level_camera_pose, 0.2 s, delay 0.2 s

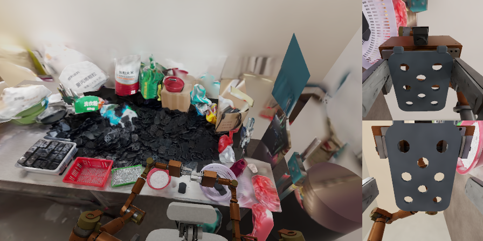R 99 1107 540, -99 -1 15, -1 100 0, 74. L 76 1108 575, 98 0 -22, 0 -100 0, 54. Camera 1322, 1 71 70, 100 -1 0
R525777385401499515499600500074 L519777394598500478500400500054

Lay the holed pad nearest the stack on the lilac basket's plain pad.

R523777385401499516499600499074 L519777394598500478500400500048
